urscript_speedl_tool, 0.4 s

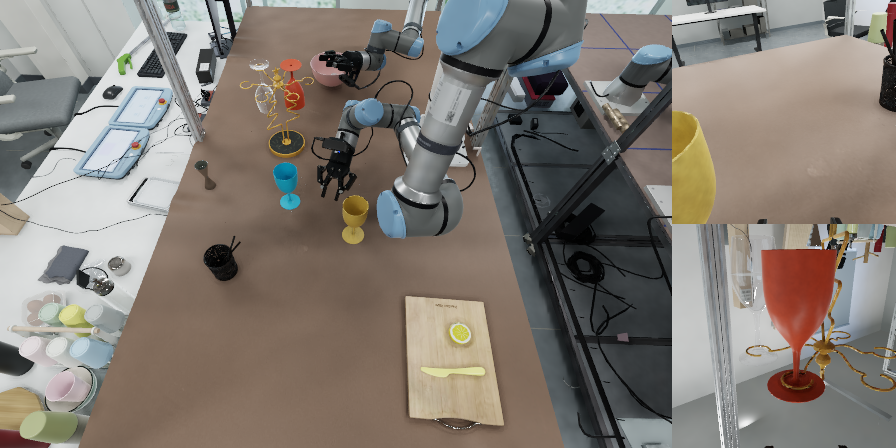R -38 754 1274, -75 -33 -57, 60 1 -80, 46. L -15 907 725, -28 53 -80, -92 9 38, 46. Camera 1021, 1 83 56, 100 -1 0

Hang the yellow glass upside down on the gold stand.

speedl(in_tool([0.000, 0.000, 0.000, 0.00, 0.00, 0.00]), a=5) # right
rq_move(121) # right
speedl(in_tool([-0.067, -0.122, 0.016, -0.01, 0.26, -0.16]), a=5) # left
rq_move(121) # left
